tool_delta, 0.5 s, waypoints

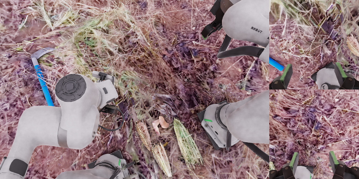R 325 669 385, 0 100 1, 83 0 56, 71. L -139 715 67, 0 100 -4, 96 -2 -27, 91. Camera 933, 0 98 20, 100 0 0

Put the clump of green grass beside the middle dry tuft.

R500500500500500500499 L508496485502505501501
